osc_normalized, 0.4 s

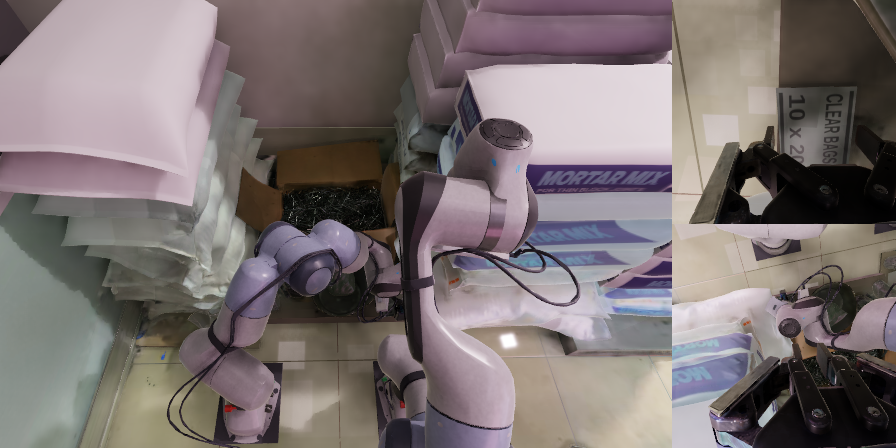R 203 -242 720, 9 -1 -100, 17 99 0, 24. L 288 -257 80, 0 1 -100, 100 5 0, 88. Camera -176 0 1379, 54 -3 -84, -2 -100 2

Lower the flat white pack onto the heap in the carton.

[0.000, 0.000, 0.000, 0.000, 0.000, 0.000, 0.44, 0.001, 0.001, -0.021, 0.000, 0.000, 0.000, -1.00]
